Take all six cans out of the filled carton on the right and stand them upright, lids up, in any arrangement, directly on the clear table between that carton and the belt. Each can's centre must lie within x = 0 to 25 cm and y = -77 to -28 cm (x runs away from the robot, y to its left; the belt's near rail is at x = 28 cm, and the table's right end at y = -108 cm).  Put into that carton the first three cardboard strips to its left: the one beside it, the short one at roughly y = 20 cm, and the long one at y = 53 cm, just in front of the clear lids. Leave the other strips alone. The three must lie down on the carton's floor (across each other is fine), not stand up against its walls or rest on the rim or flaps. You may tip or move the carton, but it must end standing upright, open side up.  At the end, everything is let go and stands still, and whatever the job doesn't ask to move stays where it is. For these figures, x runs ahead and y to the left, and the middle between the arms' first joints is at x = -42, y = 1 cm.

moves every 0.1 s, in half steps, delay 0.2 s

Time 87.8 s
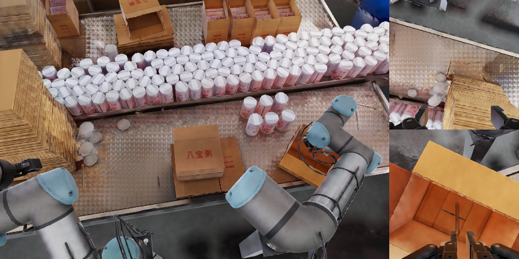C561 R623765372502600493401503517017 L378687316484593534409500458087

R298470470502490500500
R288492468502490500500
R281506465502490500500
R279510464502488500500
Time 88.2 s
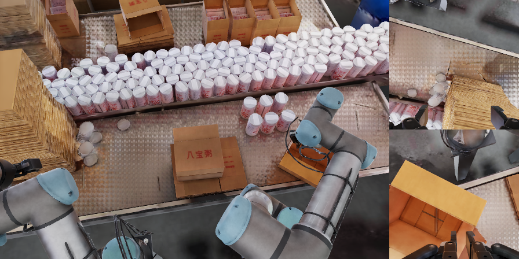C561 R601756369502600494401502513017 L378687316484593534409500458087

R279514462502488500500
R277514462502488500500
R277514462502488502500
R277514462502490502500
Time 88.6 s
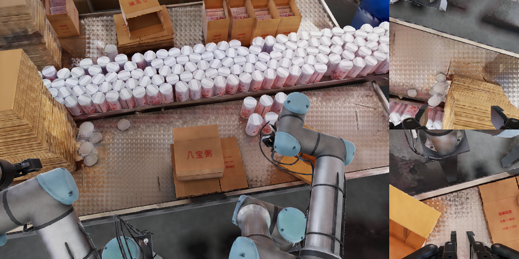C561 R574758366502600495400502508017 L378687316484593534409500458087

R277514462502490502500
R277512464502490500500
R277512464502490500500
R275514464502488500500
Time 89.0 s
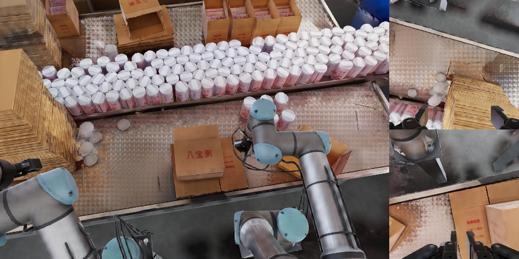C561 R548759362501600496400501504017 L378687316484593534409500458087

R275514464502488500500
R273514463502488500500
R273514463502488500500
R273514463502490502500
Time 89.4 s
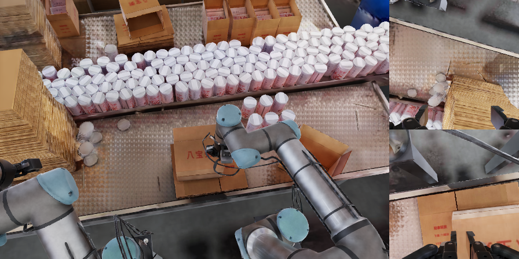C561 R521761358501600497400501499017 L378687316484593534409500458087

R273516463502490502500
R273516463502490502500
R277532464504488503500
R281546463504488501500
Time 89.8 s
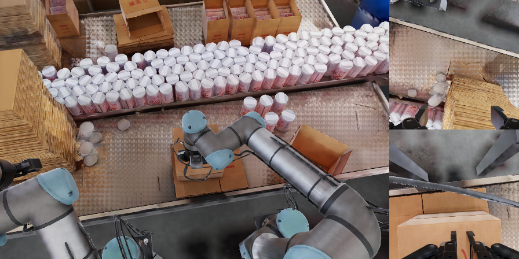C561 R494762354501600497400501495017 L378687316484593534409500458087

R309588468504488501500
R334626472502486500500
R382654479502488500500
R421672486502490500500
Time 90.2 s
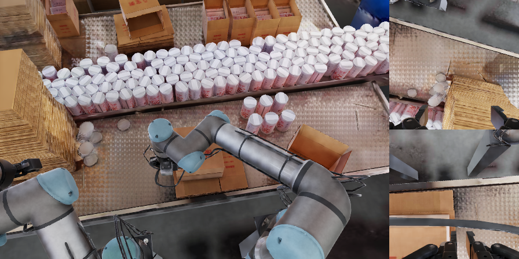C561 R469769350501600499401500489017 L378687316484593534409500458087

R455662492502492500500
R479650494502492500500
R491620496
R496594497
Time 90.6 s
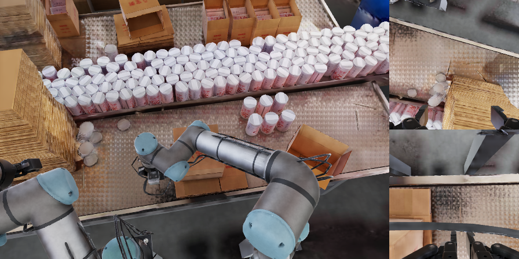C561 R460788348500600499401500485017 L378687316484593534409500458087

R498562498
R500538498
R500522498
R500512500
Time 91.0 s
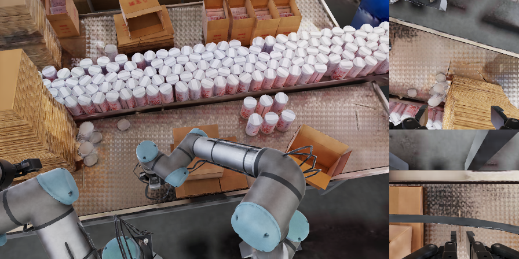C561 R459798348500600500401500484017 L378687316484593534409500458087

R500508500
R500506500
R500504500
hold
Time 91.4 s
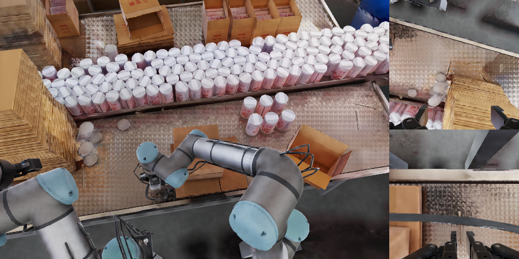C561 R459800348500600500401500483017 L378687316484593534409500458087

hold
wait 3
R496510509500500500494
R493520519500498500494
R487540538500496500494
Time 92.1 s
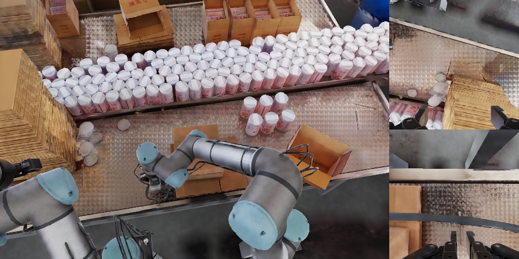C561 R459800348500600500401500483017 L378687316484593534409500458087

R480554553
R483560550
R487562540500496500500
R491552527
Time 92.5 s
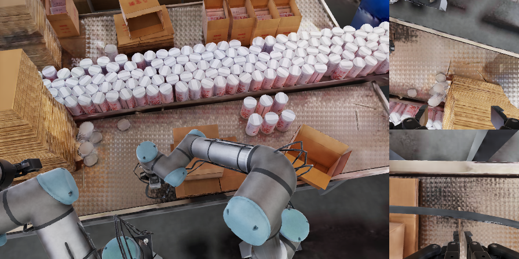C561 R458805352501600500402500482010 L378687316484593534409500458087

R495540515
R496526509
R497516506
R499508504
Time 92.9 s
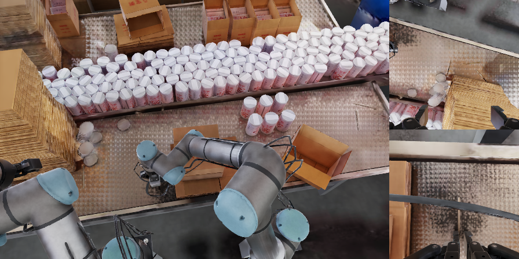C561 R457811355501600500402500481010 L378687316484593534409500458087

R500504502
hold
hold
hold
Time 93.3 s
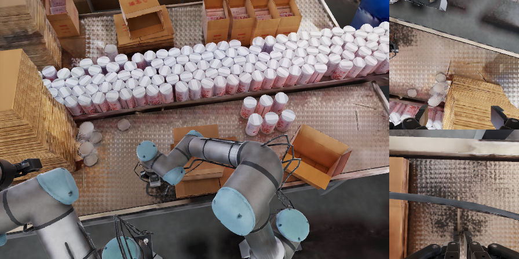C561 R457812356501600500402500481010 L378687316484593534409500458087

R504500503
R508500501
R508500501
R506500501
R504498501
hold
R502498500500500500489
R500498500500500500489
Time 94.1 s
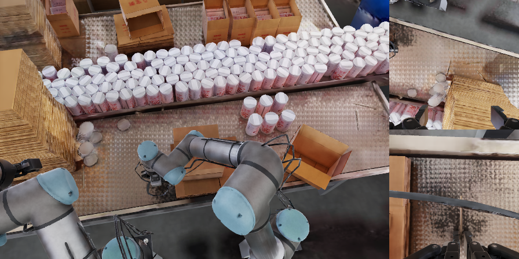C561 R457812356500600500402500481010 L378687316484593534409500458087

R500498500500500500489
hold
R498498500500500500495
hold
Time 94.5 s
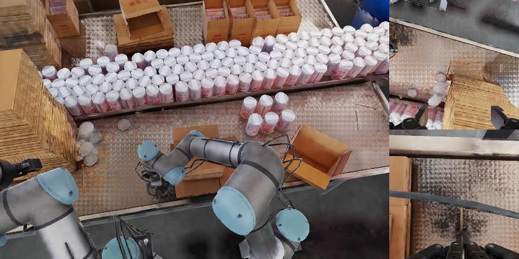C561 R457812356501600500402501481001 L378687316484593534409500458087

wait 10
R496486499
R490470498
R486432498
R484398497500502502498
R504358499500506500498
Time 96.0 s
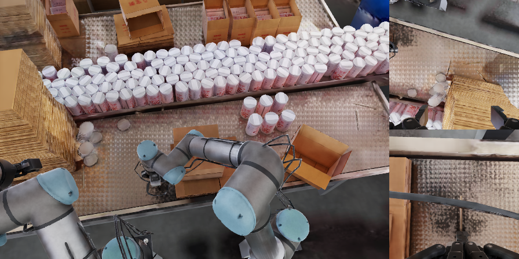C561 R457810356501600499402501481001 L378687316484593534409500458087

R524328500500508500498
R546308502498510500498
R564296505498512500498
R594302509498514500498
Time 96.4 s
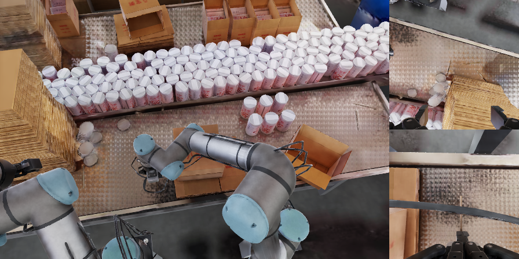C561 R457793356501600499402501483001 L378687316484593534409500458087

R616312511498514500498
R648346512498514500498
R674374515498514500498
R696416515498514500498
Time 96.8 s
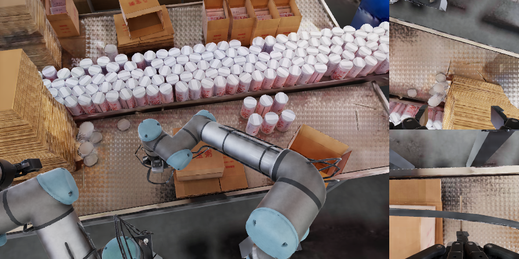C561 R469770357501600499401501488001 L378687316484593534409500458087

R709446515498512500498
R716470516498512500498
R721482515498512500498
R723490516498512500498
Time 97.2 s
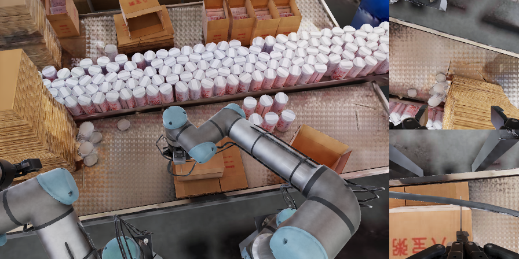C561 R492760359501600498400501494001 L378687316484593534409500458087

R725492516498512500498
R725494516498512500498
R725496516498510500498
R725496516498510500498
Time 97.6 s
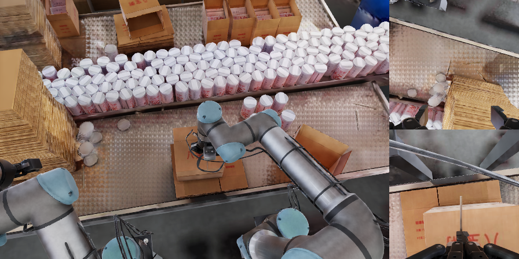C561 R519758362501600497400501499001 L378687316484593534409500458087

R723496516498510500498
R723496516498512498498
R723496516498512498498
R723496516498512498498
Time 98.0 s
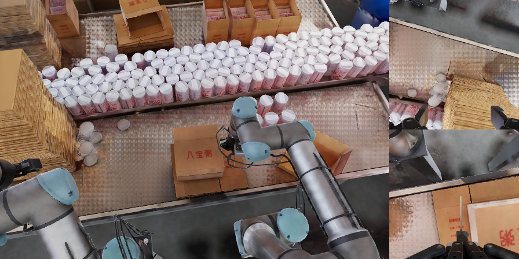C561 R546757365501600496400501503001 L378687316484593534409500458087

R723494514498512500498
R725494514498510500498
R725494514498510500498
R725494514498510500498
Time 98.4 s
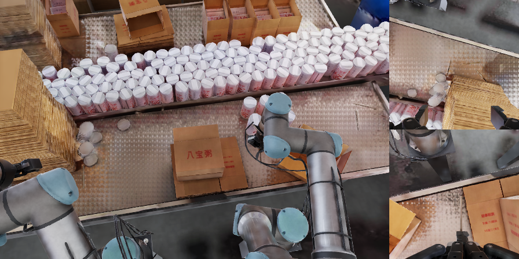C561 R573757367502600496400502508001 L378687316484593534409500458087

R725494514498510500498
R715494516498510500498
R705494514498510500498
R679494512498510500498
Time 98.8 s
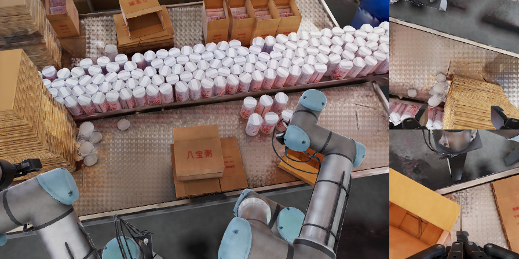C561 R600756369502600495401502512001 L378687316484593534409500458087

R657494510498508498498
R623496508498506498498
R594496507
R562498505
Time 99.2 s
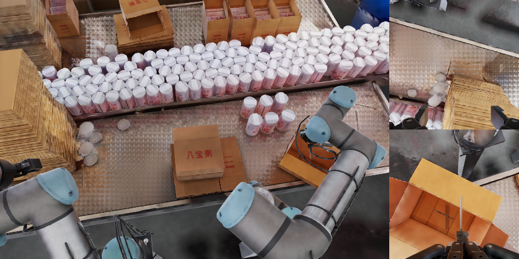C561 R621756371502600494401503516001 L378687316484593534409500458087

R538498503
R520498502
R510498500
R506500501
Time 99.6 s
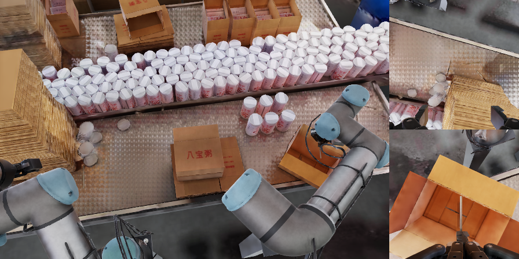C561 R628755372502600493401503517001 L378687316484593534409500458087

hold
hold
hold
hold
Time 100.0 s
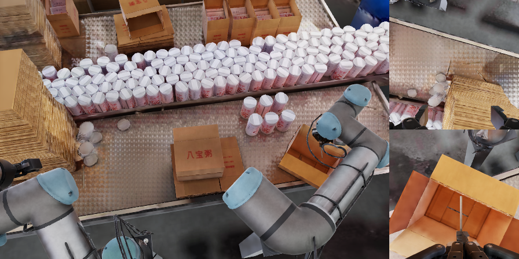C561 R629755372502600493401503517001 L378687316484593534409500458087

hold
R502514498
R504528499
R511560498
R515588497
R516626493500502502498
R512656490
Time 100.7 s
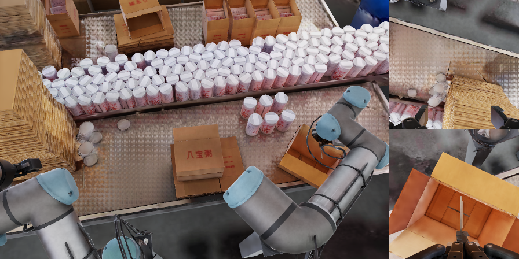C561 R630760372502600493401504517001 L378687316484593534409500458087

R508676487
R504686487
R502678486
R501666486
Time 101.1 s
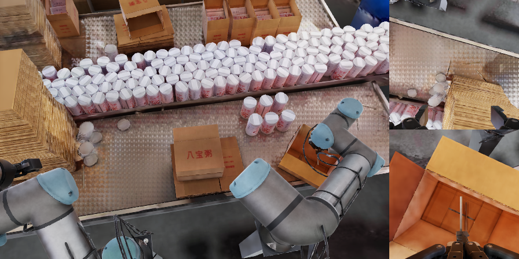C561 R632778371502600493402503517001 L378687316484593534409500458087

R498640487
R498618489
R497592491
R497572493
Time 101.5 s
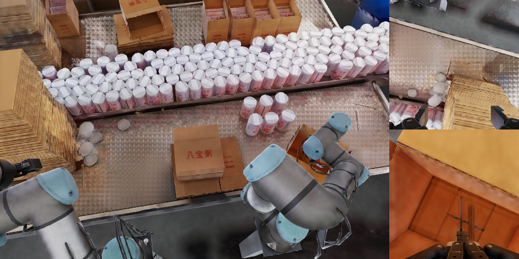C561 R632797370502600493402503518001 L378687316484593534409500458087

R497548495
R498530498
R498516498
R498508498
